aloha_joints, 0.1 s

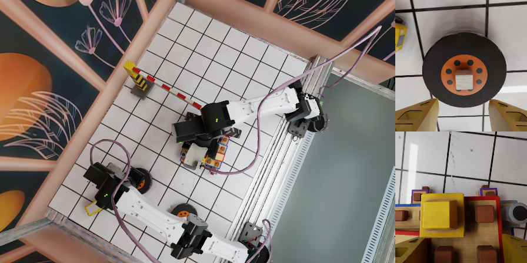R joints 41 130 131 -78 -18 -54, 330 59 160, -5 37 -93, 99 13 0, 63. L joints -4 146 148 -88 0 0, 499 269 99, 8 0 -100, -8 -100 0, 40. Camera 302 123 924, 8 -16 -98, -89 -46 0
[-0.078, 2.551, 2.591, -1.533, 0.003, 0.003, 0.43, 0.719, 2.273, 2.293, -1.355, -0.314, -0.939, 0.68]

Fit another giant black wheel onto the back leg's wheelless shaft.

[-0.081, 2.511, 2.457, -1.416, 0.002, -0.018, 0.43, 0.719, 2.273, 2.293, -1.355, -0.314, -0.939, 0.54]
